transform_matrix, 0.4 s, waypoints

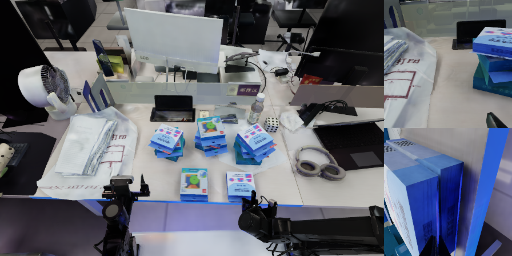R 181 -140 41, 79 14 -60, -61 4 -79, 2. L 244 313 142, 99 5 -15, 4 -100 -7, 88. Camera -99 62 858, 63 1 -77, -1 -100 -2
right matrix: 0.091 -0.608 0.789 0.181 -0.989 0.038 0.144 -0.140 -0.118 -0.793 -0.598 0.041; gripper: 0.002
left matrix: 0.157 0.037 0.987 0.244 -0.067 -0.997 0.048 0.313 0.985 -0.074 -0.154 0.142; gripper: 0.088

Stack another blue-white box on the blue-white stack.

right matrix: 0.092 -0.616 0.782 0.180 -0.989 0.034 0.143 -0.140 -0.115 -0.787 -0.607 0.040; gripper: 0.015
left matrix: 0.156 0.037 0.987 0.244 -0.067 -0.997 0.048 0.313 0.985 -0.074 -0.153 0.142
